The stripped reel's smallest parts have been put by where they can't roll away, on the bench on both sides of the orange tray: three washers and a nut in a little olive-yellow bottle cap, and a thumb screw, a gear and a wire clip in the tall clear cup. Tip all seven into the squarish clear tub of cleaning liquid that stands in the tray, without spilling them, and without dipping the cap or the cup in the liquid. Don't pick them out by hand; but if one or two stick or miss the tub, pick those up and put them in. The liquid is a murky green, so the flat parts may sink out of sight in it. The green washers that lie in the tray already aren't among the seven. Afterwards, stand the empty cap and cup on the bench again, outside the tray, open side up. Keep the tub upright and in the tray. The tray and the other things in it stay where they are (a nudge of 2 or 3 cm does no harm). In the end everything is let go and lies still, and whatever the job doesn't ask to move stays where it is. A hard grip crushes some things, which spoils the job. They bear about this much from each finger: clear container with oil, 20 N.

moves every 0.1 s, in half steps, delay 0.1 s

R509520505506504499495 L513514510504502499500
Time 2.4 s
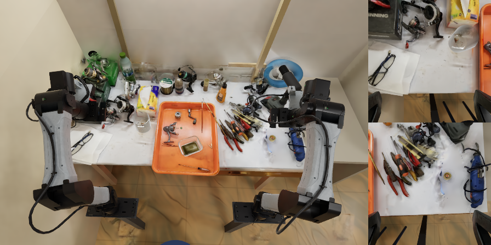C558 R595670354502589546600500495098 L417671362502589546600498499098

R518542512510506497495 L525528519508506499500
R531572518520512495487 L543548535516510498500
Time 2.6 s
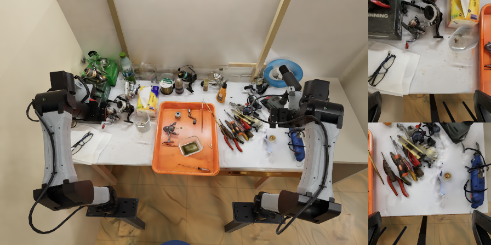C558 R595673354502589545600500495095 L418673362503589546600498499098

R542580531533516492490 L555556547526512497500
R554594541545522488482 L565564562538516495500
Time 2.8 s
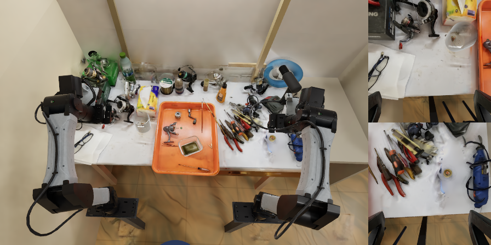C558 R597682354503589545600501492087 L422679363505589546600497495098

R560598555553524487487 L568566576546516494500
R561598565558526484481 L570570586552518493500
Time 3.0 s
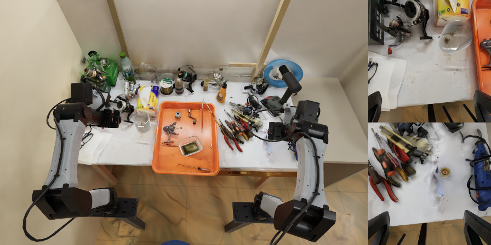C558 R600694353506586550599500487076 L427687365508587549599496490098

R564594570564528482487 L570566592556520493500
R560584571568528481492 L566562590559520490500
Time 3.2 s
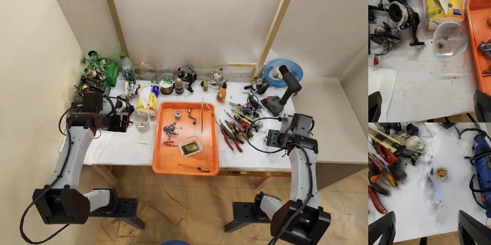C558 R603708355511583555598500481064 L433697369512583554599496484098

R560574571570530479500 L564556588563522490500
R555546569566526479500 L555538580561522488500
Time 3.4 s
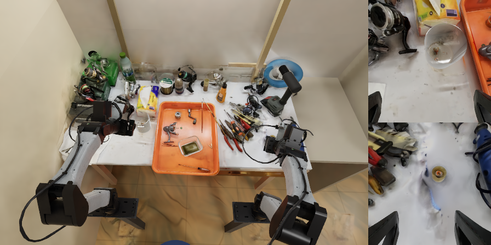C558 R606725356518575563596499473059 L438710373517577562597497477098

R551528566562524480500 L550524574559520488500
R544492561556520483500 L539502564549518492500
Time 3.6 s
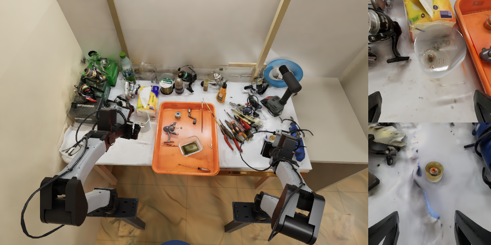C558 R608733357522572566595499469059 L441715376520572567597497474098

R535472554552516483500 L533490550541516493500
R530450546543512486500 L523472537533512494500
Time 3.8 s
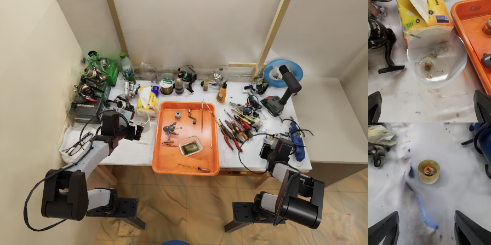C558 R611737360528564571593499464059 L443719380524564573595498470098

R521450536533508490500 L518470528526510497500
R514456526523504493500 L514476516516508498500
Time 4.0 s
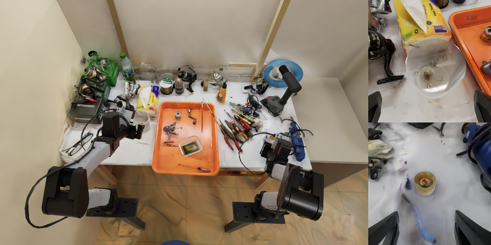C558 R612735362531558576593499462059 L444717382526559576595499469098

R508472517516504496500 L511486511510506499500
R505482509510502499500 L511492505506506499500
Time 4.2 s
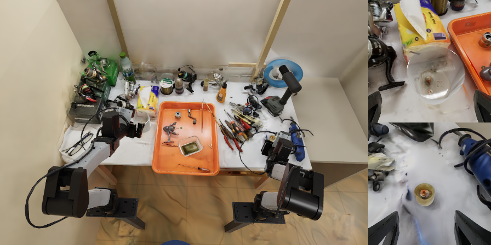C558 R613733363532554578593499462059 L444716383526558577595499469098

R505488507508502499500 L511494505506506499500
R503492504 L508496503504504499500
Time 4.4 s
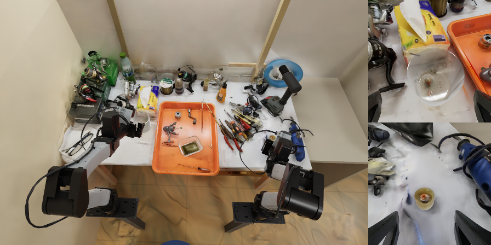C558 R613732364533553579592500462059 L444716383527557578595499468098

R502496502 L506500501
hold
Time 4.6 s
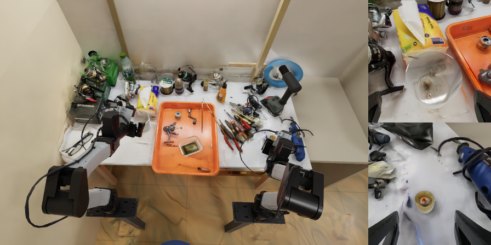C558 R613731364533551579592500462059 L445715383528556578594500467098

hold
hold
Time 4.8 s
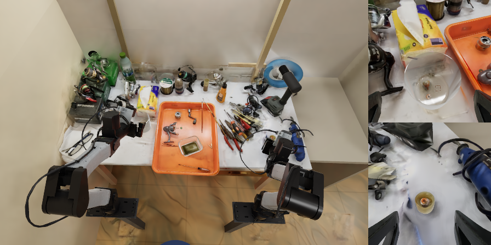C558 R613731365533551579592500461059 L445715383528556578594500467098

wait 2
R504512512 L507516509
R505524524 L514532518
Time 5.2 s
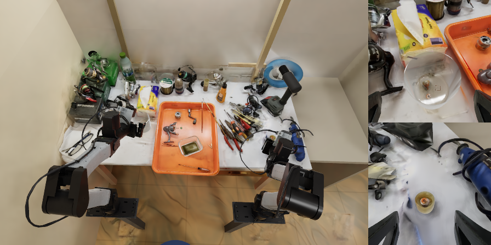C558 R613731365533551579592500461059 L445716383528556578594500466098

R511536539 L521554534
R517528554 L518562544
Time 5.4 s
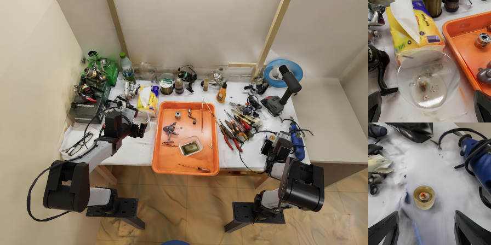C558 R614739364532557576592500461059 L448721385530558576593499464098

R520508562511500494500 L512550549506494499500
R520496562515500494500 L508534549510494499500
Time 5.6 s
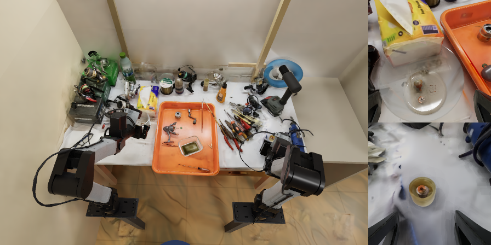C558 R615742367532558575592500461059 L450727387530560574593499464098

R514490549513500494500 L502510544512492498500
R509496537509498495500 L501498538512494498500
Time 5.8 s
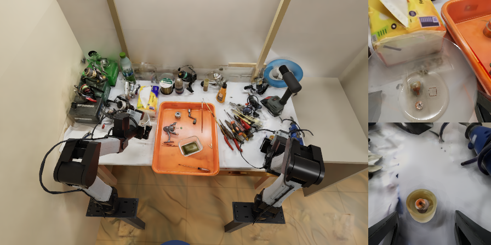C558 R616743371533555577592500461059 L451732389530560574593499464098

R503496524506498497495 L498484531512494496500
R500496516504498497495 L497480527510494497500
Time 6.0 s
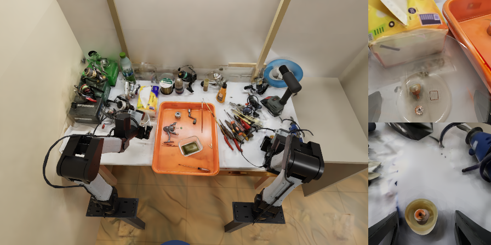C558 R617743373534553578592500460057 L451734390530559575593499464098

R499496510502498498492 L497478523508494497500
R497496510500498498494 L496482519506494499500
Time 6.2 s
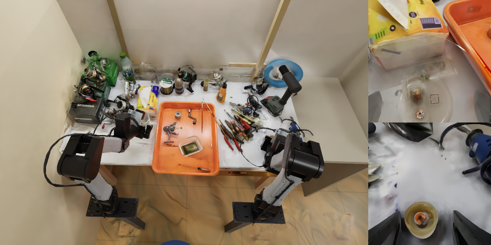C558 R617743373534552578592500460054 L451733391530558576593499464098

R497496510 L496484517506494499500
R497496510 L496486517504494499500
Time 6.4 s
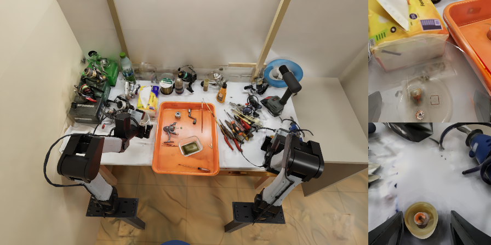C558 R617742373534552578592500460050 L451733391530557576593499464098

R499498508 L496486515504494499500
R499500504 L497490510
